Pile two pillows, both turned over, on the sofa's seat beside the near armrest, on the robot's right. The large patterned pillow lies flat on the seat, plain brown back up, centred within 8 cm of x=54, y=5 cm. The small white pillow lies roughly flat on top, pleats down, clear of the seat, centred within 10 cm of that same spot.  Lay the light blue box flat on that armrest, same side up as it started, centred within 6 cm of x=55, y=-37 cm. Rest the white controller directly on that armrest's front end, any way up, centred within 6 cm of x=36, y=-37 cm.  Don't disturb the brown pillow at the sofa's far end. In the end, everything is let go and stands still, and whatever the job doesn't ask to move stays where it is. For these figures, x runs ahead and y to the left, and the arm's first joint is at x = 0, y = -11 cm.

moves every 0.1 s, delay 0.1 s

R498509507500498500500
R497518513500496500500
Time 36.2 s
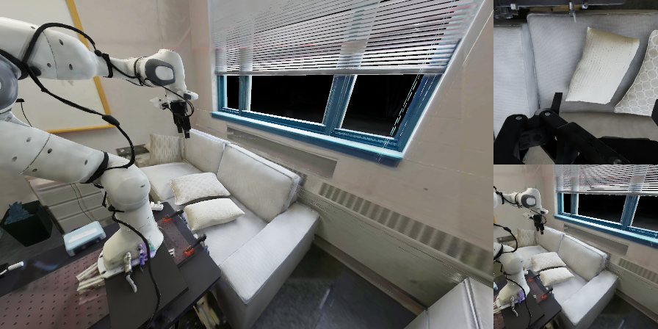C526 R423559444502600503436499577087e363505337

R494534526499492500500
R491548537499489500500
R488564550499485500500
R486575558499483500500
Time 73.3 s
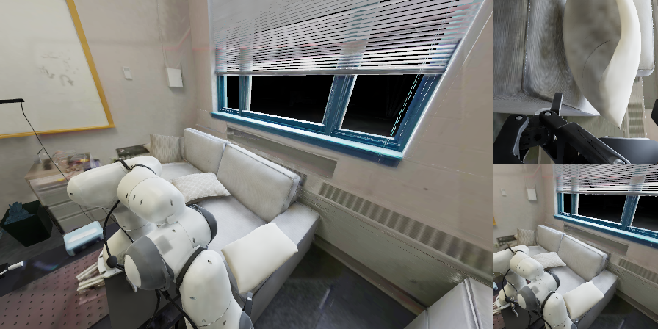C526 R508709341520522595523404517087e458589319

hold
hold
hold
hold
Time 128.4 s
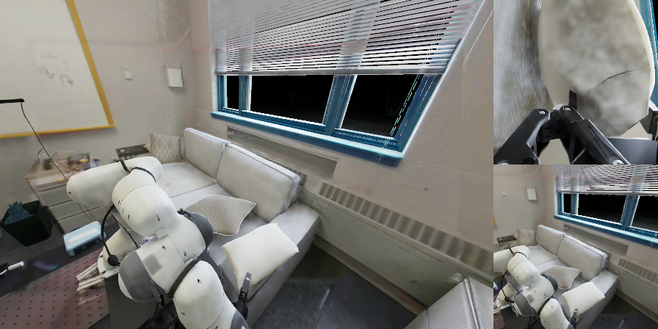C526 R509708362528503596512401500059e455594317

R501500503
R501500502
hold
hold
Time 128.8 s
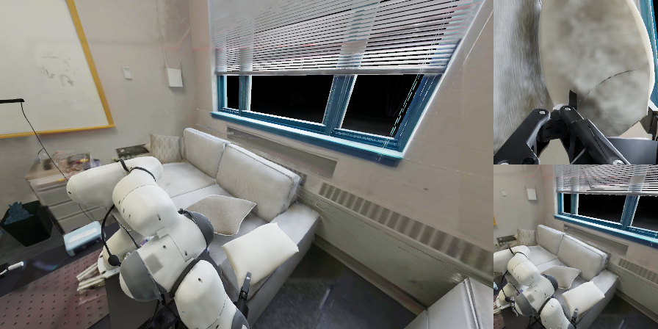C526 R510708363528503596512401500059e455594317

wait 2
R503491500
R507483500
R513470500
R519456500
R522440503501497500490
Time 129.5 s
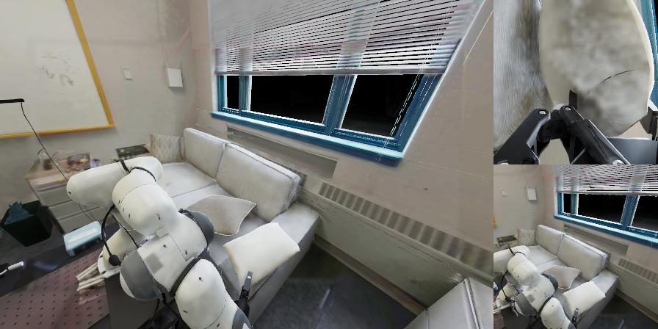C526 R512707364528504596511401501059e456592317

R523429507501494501490
R521426510501492502490
R518426512502491502490
R512436511502492503490
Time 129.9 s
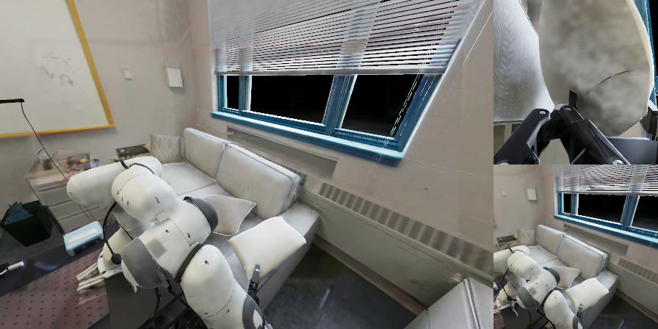C526 R522691366524505597509400502059e460580319

R505445509503493503490
R497460505503495503490
R492471501503496502490
R490478499504497502490
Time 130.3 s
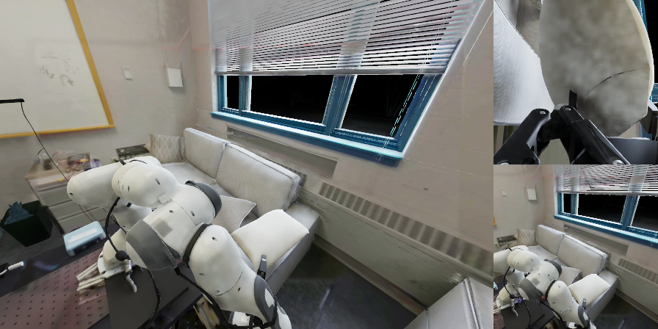C526 R526682368520506598510401504059e462572321

R490482498504497502490
R491482497504497502490
R492482497503498502490
R493483496503498501490
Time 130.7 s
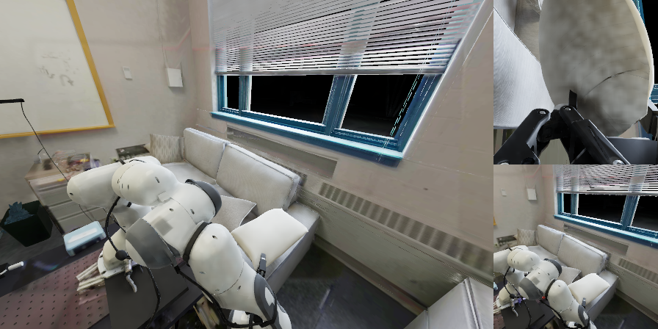C526 R525681369519505598511401503059e462571321

R495487496
R497492497
R498497499
hold
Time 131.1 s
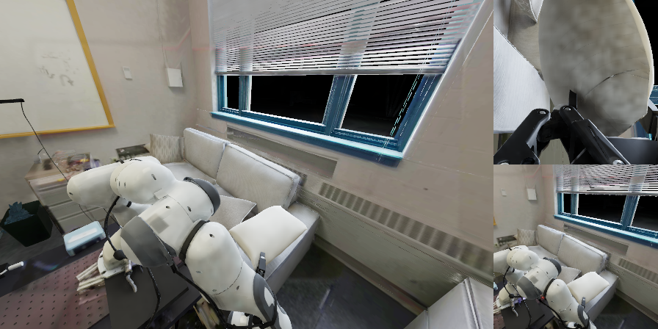C526 R523677367518503598511401501059e461569320

R500502502
R501502501
R501502501
R502502501
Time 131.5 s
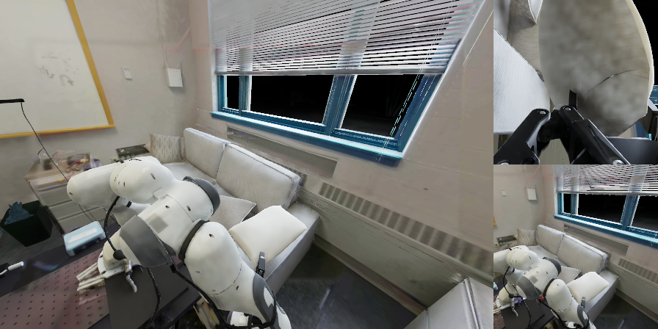C526 R523676368518503598512401501059e461568320

R502502501
R502502501
R502502501
R502502501
R502502500
R502502500
R502502500
R502502499
R501502499
R501502499
R500502500
R500502500
R500502500
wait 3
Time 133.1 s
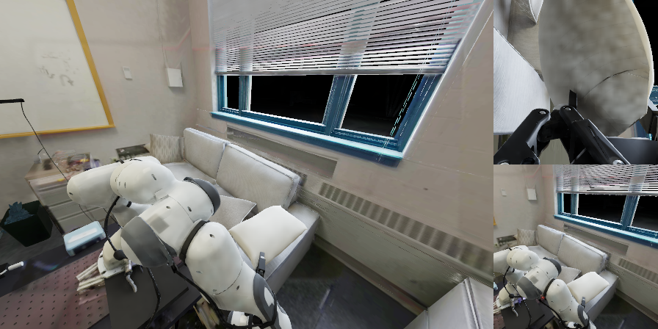C526 R523677368518503598512401501059e461569320

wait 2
R503493506500498501490
R506486512500495502490
R511473524500490504490
R514461535500486506490
R499457552500480506490
